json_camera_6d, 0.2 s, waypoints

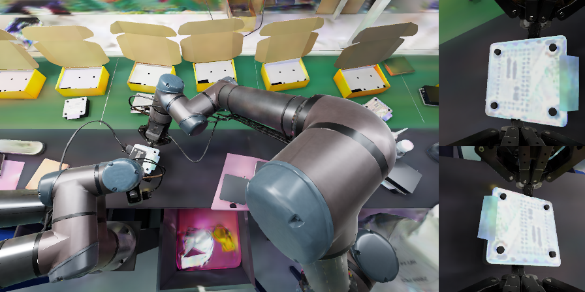R -276 -1 746, -44 59 68, -89 -37 -26, 0. L -321 103 698, -33 13 93, 89 37 27, 0. Camera 750, 0 -39 -92
{"right": {"position": [-0.276, -0.001, 0.746], "rotation": [-0.094, 0.717, -0.691, -0.894, -0.366, -0.257], "gripper": 0.000}, "left": {"position": [-0.321, 0.103, 0.698], "rotation": [0.307, -0.922, 0.234, 0.891, 0.365, 0.270], "gripper": 0.000}}

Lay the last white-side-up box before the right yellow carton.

{"right": {"position": [-0.279, 0.003, 0.739], "rotation": [-0.087, 0.712, -0.697, -0.893, -0.365, -0.261], "gripper": 0.000}, "left": {"position": [-0.318, 0.099, 0.694], "rotation": [0.309, -0.925, 0.221, 0.893, 0.362, 0.266], "gripper": 0.000}}
